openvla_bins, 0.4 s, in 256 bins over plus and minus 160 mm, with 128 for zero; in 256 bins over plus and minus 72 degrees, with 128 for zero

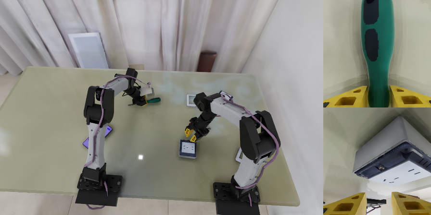R 142 147 872, -43 73 52, 60 67 -44, 23. L -99 -37 1062, 49 41 77, 18 82 -54, 19. Camera 895, 0 -54 -84

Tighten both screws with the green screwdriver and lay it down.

125 114 122 129 125 135 166 128 123 120 128 128 128 0
